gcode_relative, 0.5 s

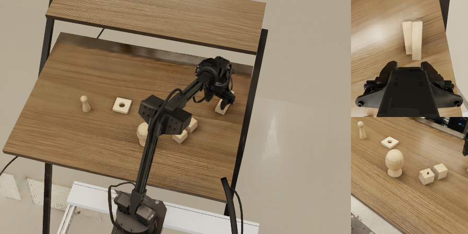R 370 -135 66, 1 0 -100, -38 -93 -1, 37. Camera -420 -183 1182, 54 11 -84, 21 -98 0

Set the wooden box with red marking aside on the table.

G91 G1 X11.3 Y-11.9 Z-0.5 A-0.1 B0.4 C1.1 S36.6
